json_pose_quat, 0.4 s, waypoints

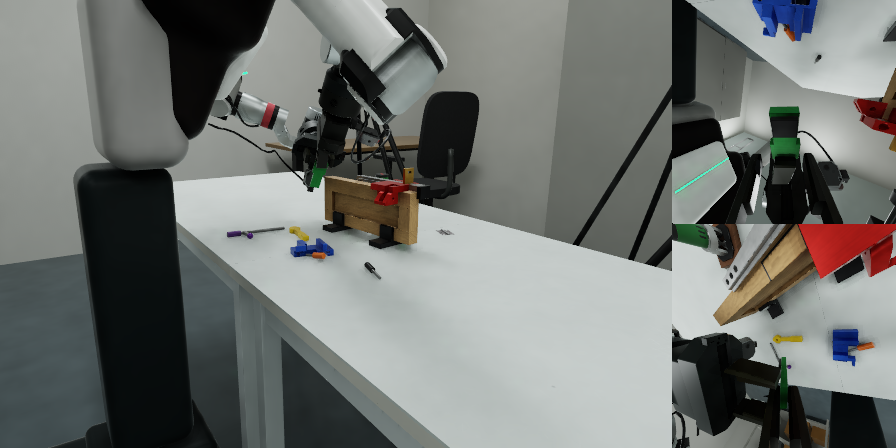R 236 46 196, 14 43 -89, -38 -81 -45, 7. L 243 64 194, -37 -85 -38, 93 -31 -22, 40. Camera -296 -916 328, 49 83 -25, 86 -51 0
{"right": {"position": [0.236, 0.046, 0.196], "rotation": [0.233, -0.950, 0.206, -0.025], "gripper": 0.007}, "left": {"position": [0.243, 0.064, 0.194], "rotation": [0.245, 0.636, 0.536, -0.499], "gripper": 0.040}}

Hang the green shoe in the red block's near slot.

{"right": {"position": [0.244, 0.040, 0.210], "rotation": [0.200, -0.942, 0.268, -0.031], "gripper": 0.000}, "left": {"position": [0.268, 0.136, 0.263], "rotation": [0.316, 0.698, 0.466, -0.441], "gripper": 0.039}}
